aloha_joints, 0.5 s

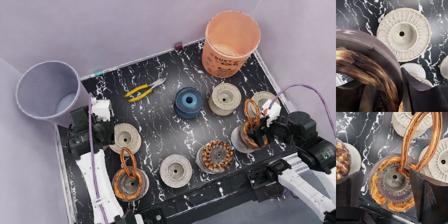R joints 9 42 56 -55 -12 -11, 202 -244 230, 70 30 -65, 42 -91 2, 70. L joints 2 99 104 -73 10 20, 359 303 225, 39 -16 -90, -35 -94 2, 34. Camera 122 145 1045, 29 -11 -95, -33 -94 0
[0.037, 1.726, 1.811, -1.272, 0.176, 0.353, 0.39, 0.150, 0.739, 0.969, -0.961, -0.209, -0.186, 0.80]

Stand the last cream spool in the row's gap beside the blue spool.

[0.037, 1.726, 1.811, -1.272, 0.176, 0.353, 0.00, -0.333, 0.808, 1.011, -1.031, -0.503, -0.445, 0.80]
